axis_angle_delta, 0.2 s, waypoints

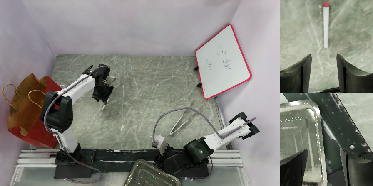R -27 -135 103, 21 60 -77, 85 -51 -16, 53. L 312 186 76, 17 -6 -98, -40 -92 -2, 43. Camera -166 -12 971, 51 -3 -86, -1 -100 3

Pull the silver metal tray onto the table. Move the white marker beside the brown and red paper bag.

right position: -1.3 -0.5 -1.0; rotation: -0.08 -0.20 0.98 0.2; gripper: 5.4
left position: 0.3 -0.2 1.0; rotation: -0.56 -0.55 -0.62 1.8; gripper: 4.3
